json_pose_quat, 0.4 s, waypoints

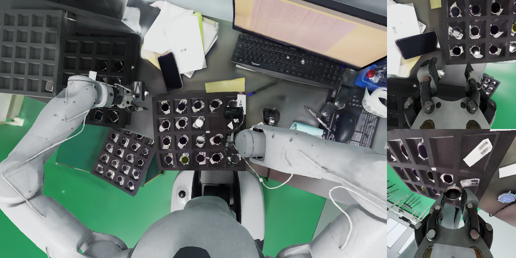R 298 -73 92, 0 34 -94, 3 -94 -34, 37. L 458 254 126, 0 -58 -81, -100 0 0, 60. Camera 346 -75 991, -1 15 -99, -1 -99 -15
{"right": {"position": [0.298, -0.073, 0.092], "rotation": [0.175, -0.984, -0.015, -0.004], "gripper": 0.037}, "left": {"position": [0.458, 0.254, 0.126], "rotation": [0.217, 0.673, -0.673, 0.217], "gripper": 0.060}}

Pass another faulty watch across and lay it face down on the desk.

{"right": {"position": [0.325, -0.012, 0.126], "rotation": [0.416, -0.910, -0.008, -0.003], "gripper": 0.030}, "left": {"position": [0.397, 0.196, 0.150], "rotation": [0.378, 0.599, -0.597, 0.376]}}
